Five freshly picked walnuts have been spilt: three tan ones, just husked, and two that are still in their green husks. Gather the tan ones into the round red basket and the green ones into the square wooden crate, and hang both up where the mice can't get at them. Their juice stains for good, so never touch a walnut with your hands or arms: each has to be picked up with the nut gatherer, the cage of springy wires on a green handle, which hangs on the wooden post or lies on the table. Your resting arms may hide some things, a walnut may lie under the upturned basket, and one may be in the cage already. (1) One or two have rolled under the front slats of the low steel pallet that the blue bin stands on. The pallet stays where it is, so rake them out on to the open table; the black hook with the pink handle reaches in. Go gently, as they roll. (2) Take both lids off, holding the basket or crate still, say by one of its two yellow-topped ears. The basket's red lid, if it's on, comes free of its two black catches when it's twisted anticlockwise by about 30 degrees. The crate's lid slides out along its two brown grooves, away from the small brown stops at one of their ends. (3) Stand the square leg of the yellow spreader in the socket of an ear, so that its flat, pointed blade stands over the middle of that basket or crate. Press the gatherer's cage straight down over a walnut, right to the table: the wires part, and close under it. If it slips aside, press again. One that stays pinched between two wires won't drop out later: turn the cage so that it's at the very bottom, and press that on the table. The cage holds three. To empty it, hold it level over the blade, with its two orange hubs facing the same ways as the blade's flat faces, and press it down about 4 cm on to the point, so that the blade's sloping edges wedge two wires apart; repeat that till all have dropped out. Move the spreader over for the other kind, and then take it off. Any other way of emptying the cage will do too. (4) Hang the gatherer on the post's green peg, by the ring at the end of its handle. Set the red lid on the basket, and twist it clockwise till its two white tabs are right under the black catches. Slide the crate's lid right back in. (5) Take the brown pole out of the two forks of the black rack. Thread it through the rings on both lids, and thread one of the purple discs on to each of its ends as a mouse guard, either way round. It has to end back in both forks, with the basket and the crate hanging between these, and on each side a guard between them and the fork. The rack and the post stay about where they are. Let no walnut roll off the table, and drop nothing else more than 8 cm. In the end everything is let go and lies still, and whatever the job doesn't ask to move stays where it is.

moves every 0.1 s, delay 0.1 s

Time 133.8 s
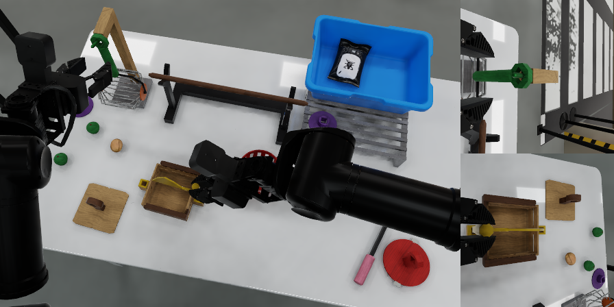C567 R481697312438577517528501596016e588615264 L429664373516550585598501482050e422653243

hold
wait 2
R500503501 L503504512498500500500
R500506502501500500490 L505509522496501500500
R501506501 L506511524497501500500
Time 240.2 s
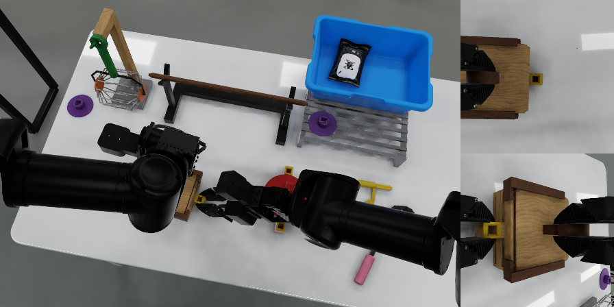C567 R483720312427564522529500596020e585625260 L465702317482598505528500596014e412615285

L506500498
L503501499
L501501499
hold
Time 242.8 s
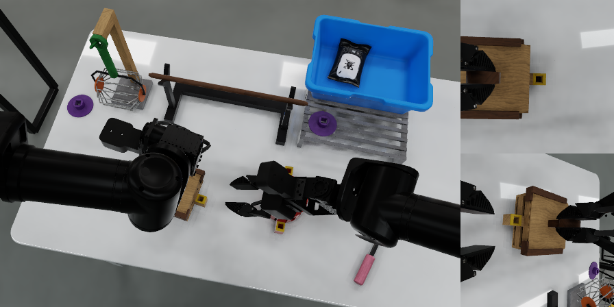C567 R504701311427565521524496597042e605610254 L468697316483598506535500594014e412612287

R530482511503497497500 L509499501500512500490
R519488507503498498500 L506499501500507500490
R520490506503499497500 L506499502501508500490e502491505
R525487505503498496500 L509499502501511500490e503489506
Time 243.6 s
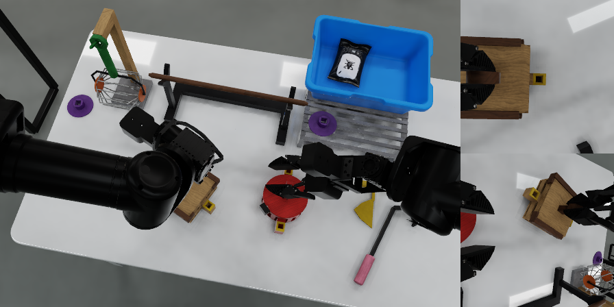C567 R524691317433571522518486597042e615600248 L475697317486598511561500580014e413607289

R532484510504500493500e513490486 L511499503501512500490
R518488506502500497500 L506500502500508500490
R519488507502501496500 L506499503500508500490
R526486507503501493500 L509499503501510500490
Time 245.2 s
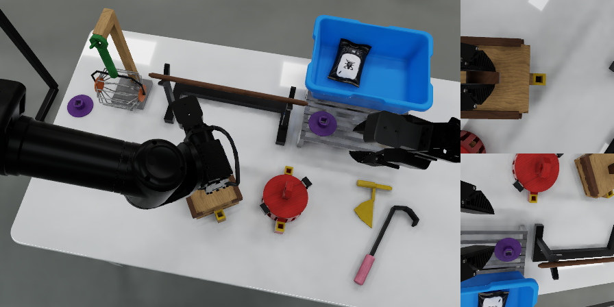C567 R564672329465585540521466592042e625586235 L490697317495598517595500532014e417600293

L516498505501519500490
L515500505501519500490
L515500505501519501490
L516499505501519501490
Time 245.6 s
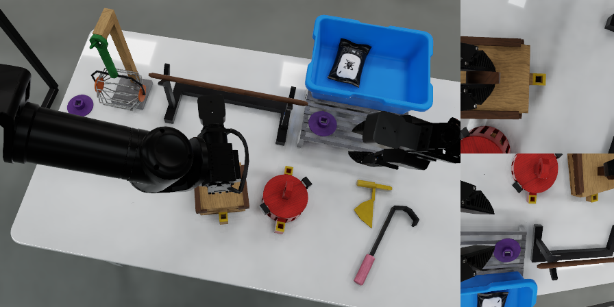C567 R564672329465585540521466592042e625586235 L497697318500598518600500503014e420597295

L514499506501517500490
L513499506501515500490
L511505504501509501490
L511511502501504500490e511510501
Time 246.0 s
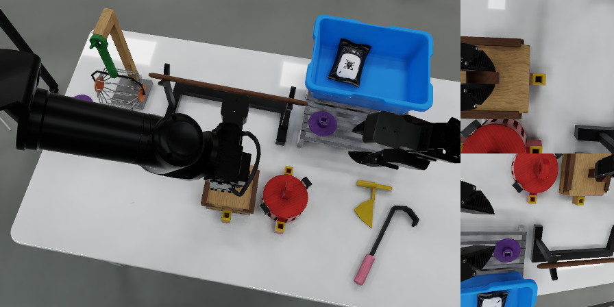C567 R564672329465585540521466592042e625586235 L503698319504598519598499482014e425595297

L507514500e507513499
L505514499
L503507501500500500525
L500502502500500500525
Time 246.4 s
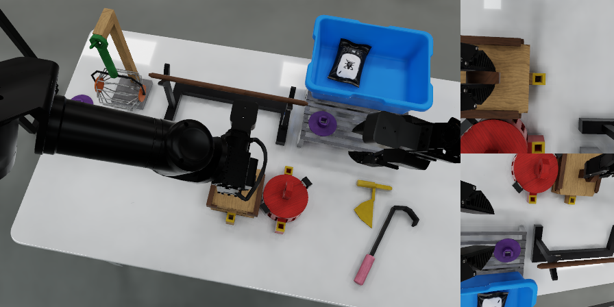C567 R564672329465585540521466592042e625586235 L506703319504598518598499480017e428598297

L499500501500500500521
L499500501500499501509
hold
hold
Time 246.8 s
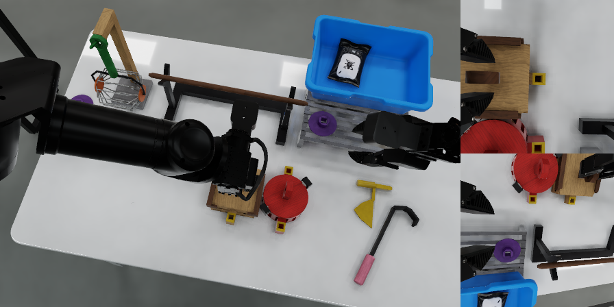C567 R564672329465585540521466592042e625586235 L506703319504598518598500481038e428598297

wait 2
L499485498
L499473496
L502473497
L501479497
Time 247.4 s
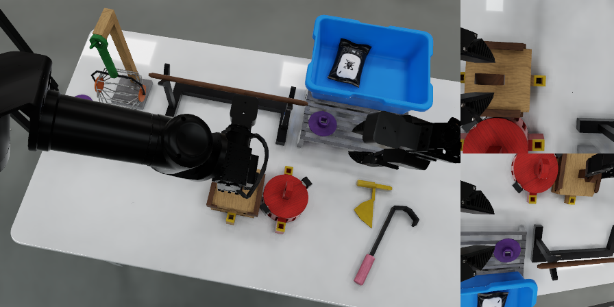C567 R564672329465585540521466592042e625586235 L505695318503598518598500481038e426596297

L500482497
L501483499e492498498
L501486499e493499498
L501490497
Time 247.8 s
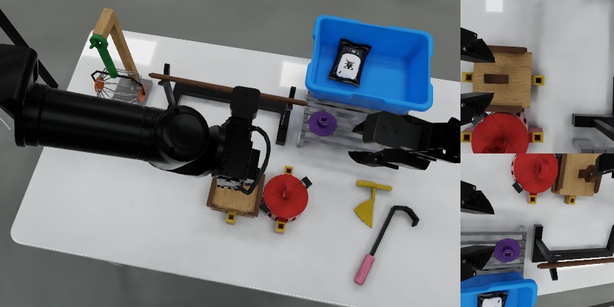C567 R564672329465585540521466592042e625586235 L505689318503598519598500482038e424593297

L500491497
L500491499
L500491499
L500492498
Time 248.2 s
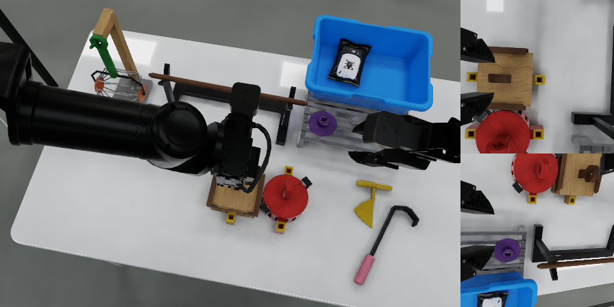C567 R564672329465585540521466592042e625586235 L505686317503598518598500482038e423592297

L500493498
L500496499
L500498500
hold
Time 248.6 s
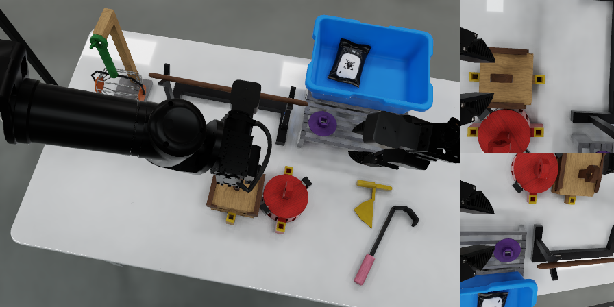C567 R564672329465585540521466592042e625587236 L505684317504598518598500481038e421592296

hold
R489502509502499500500 L487502506503499495507
R478504517503499500500 L475506513505497491507
R480503514 L476508508503497494505
R481503515502500499500 L479508506503497493500
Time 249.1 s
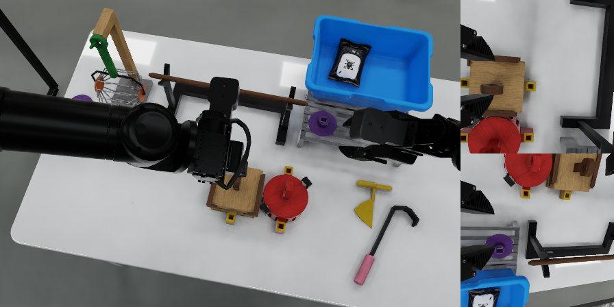C567 R558673333465584541520464591042e622588241 L498686321511596524598493484044e411592292

R477504520503501499500 L475508512504497490500
R470504520503500500500 L467511513504495491500
R474505520503500500500 L469511512505496491500e465510473
R474505520503500500500 L470511512505496492500e468510472
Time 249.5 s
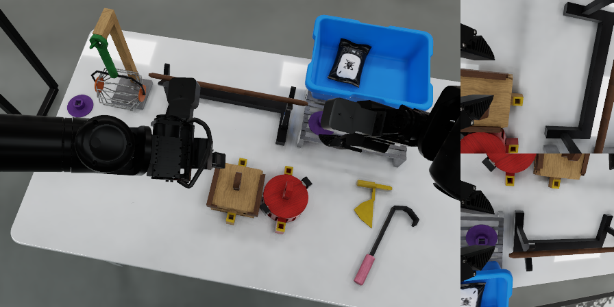C567 R548674342466582546520459589042e616590250 L487688328523591533597480488044e398594283

R474505520503500499500 L468511512505495492500
R484503513e488511511 L482506507503497495500
R484502513502500500500e488512510 L480507507503497496500
R479504518503500500500 L476507513505496495500
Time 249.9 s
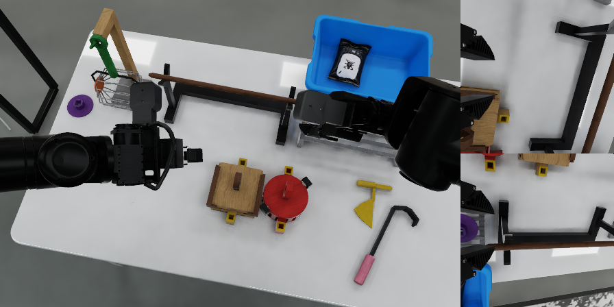C567 R541676348467581548520456587042e609593257 L478691332530586540595471490044e389596274

R471504520503499500500 L464512514505494496500
R484503513 L479508508503497497500
R485503513502500499500 L478509509503496498500
R479503519503500499500 L474508514506496497500
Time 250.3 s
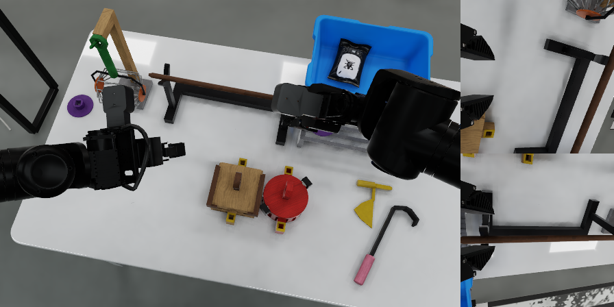C567 R533678355468580551519453586042e602596262 L468693337533582548594466494044e384597269

R471504520503500500500 L464512515506494498500
R485502514 L478509508503496499500
R496501505 L479508509503497500500
L473507514506496500500
